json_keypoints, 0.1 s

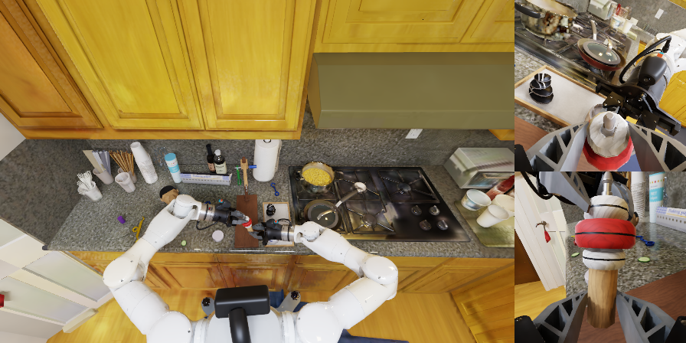R 442 -28 106, 28 92 -26, 92 -33 -21, 23. L 465 -2 170, -3 -91 -41, -91 -15 39, 35. Camera -87 -37 1111, 67 -4 -74, -6 -100 -1
{"right": {"points": [408.4, -139.2, 138.0, 421.7, -21.1, 110.9, 461.4, -35.5, 102.0]}, "left": {"points": [468.4, 107.2, 219.6, 439.8, -6.3, 181.2, 490.2, 1.9, 159.5]}}

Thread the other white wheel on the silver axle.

{"right": {"points": [408.7, -140.0, 137.5, 432.7, -25.7, 108.1, 451.1, -32.4, 103.9]}, "left": {"points": [469.0, 105.7, 214.8, 455.7, -4.7, 168.6, 473.8, -1.8, 160.7]}}
